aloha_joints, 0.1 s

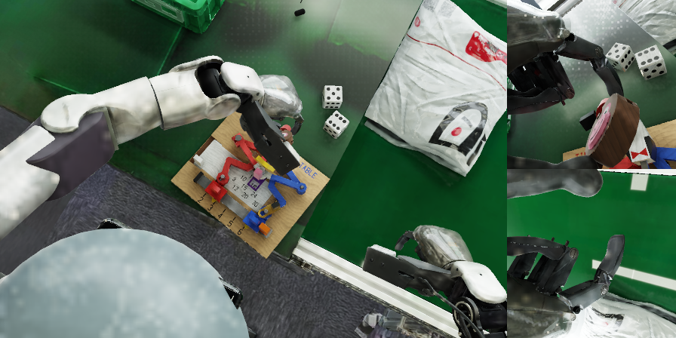R joints -47 -55 60 -96 9 32 7, 367 -287 142, -26 17 -95, 90 40 -17, 36, tips 93 96 104, 39 147 135, 15 103 70, -4 109 76, -20 104 68. L joints -70 0 -73 -42 -24 -35 -4, 475 31 153, -23 -2 -97, -77 61 17, 51, tips 97 -99 97, 41 -158 135, 15 -102 70, -3 -112 70, -17 -107 70. Camera 141 -94 1157, 24 13 -96, 47 -88 0
[-1.220, -0.005, -1.268, -0.734, -0.416, -0.615, -0.075, 0.58, 0.097, -0.099, 0.097, 0.041, -0.158, 0.135, 0.015, -0.102, 0.070, -0.003, -0.112, 0.070, -0.017, -0.107, 0.070, -0.822, -0.958, 1.045, -1.674, 0.162, 0.562, 0.123, 0.40, 0.093, 0.096, 0.104, 0.039, 0.147, 0.135, 0.015, 0.103, 0.070, -0.004, 0.109, 0.076, -0.020, 0.104, 0.068]

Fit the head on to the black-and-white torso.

[-1.220, -0.001, -1.323, -0.791, -0.490, -0.576, -0.038, 0.04, 0.098, -0.098, 0.097, 0.041, -0.158, 0.135, 0.015, -0.102, 0.070, -0.003, -0.112, 0.070, -0.017, -0.107, 0.070, -0.823, -0.960, 1.044, -1.676, 0.160, 0.565, 0.123, 0.46, 0.093, 0.096, 0.104, 0.039, 0.147, 0.135, 0.015, 0.103, 0.070, -0.004, 0.109, 0.076, -0.020, 0.104, 0.068]
